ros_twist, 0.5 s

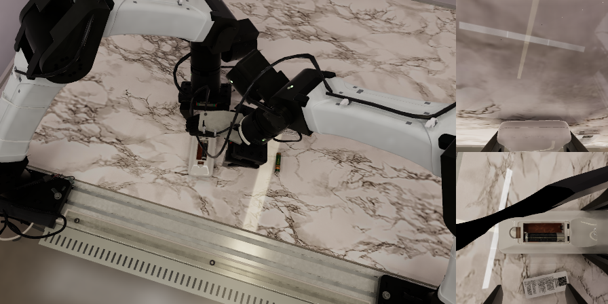R 176 25 54, -13 43 -89, 98 22 -3, 56. L 232 92 14, -44 -11 -89, 23 -97 0, 51. Camera -101 -39 701, 39 9 -92, 28 -96 2

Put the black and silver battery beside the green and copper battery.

right_twist: {linear: {x: -0.003, y: 0.040, z: -0.013}, angular: {x: -0.01, y: 0.00, z: -0.01}}
right_gripper: {position: 0.057}
left_twist: {linear: {x: 0.000, y: 0.000, z: 0.000}, angular: {x: 0.00, y: 0.00, z: 0.00}}
left_gripper: {position: 0.030}
